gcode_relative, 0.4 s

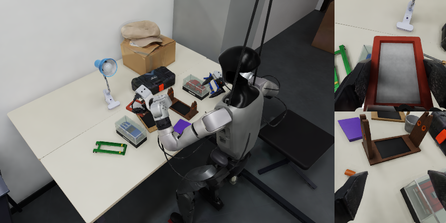R 259 -158 96, 40 77 -50, 92 -35 18, 82. L 368 224 163, 82 16 -55, 20 -98 2, 65. Camera -321 718 961, 50 -50 -71, -70 -71 0

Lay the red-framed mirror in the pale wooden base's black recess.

T2 G91 G1 X8.0 Y-36.5 Z-43.9 A-0.9 B-0.1 C-10.5 S23.7
